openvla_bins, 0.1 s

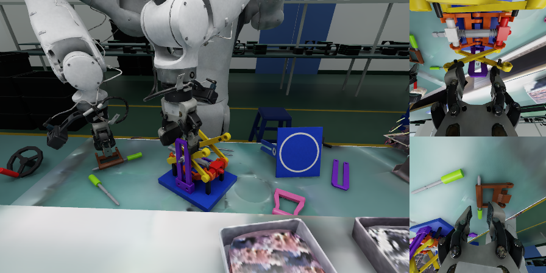R -301 45 602, -3 85 53, -56 -45 69, 34. L -52 20 454, 1 88 48, 80 28 -53, 55. Camera 394, 0 -87 -49

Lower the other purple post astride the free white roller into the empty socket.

128 128 128 128 128 128 71 128 121 125 128 128 128 117
